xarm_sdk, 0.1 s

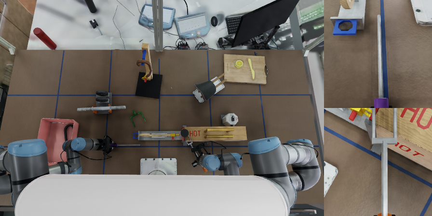R 113 -267 160, 4 2 -100, 47 -88 0, 20. L 211 324 32, 1 -51 -86, -100 -1 0, 21. Camera 146 -32 1460, 23 0 -97, -1 -100 0
right.set_servo_cartesian([113.0, -267.5, 159.9, -179.9, -2.4, 28.1])
right.set_gripper_position(197)
left.set_servo_cartesian([211.5, 323.8, 32.0, -179.8, -30.4, -89.5])
left.set_gripper_position(199)

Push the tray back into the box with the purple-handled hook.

right.set_servo_cartesian([155.4, -244.6, 159.1, -180.0, -2.4, 28.1])
right.set_gripper_position(0)
left.set_servo_cartesian([220.4, 329.1, 68.6, -179.8, -30.1, -89.6])
left.set_gripper_position(1)
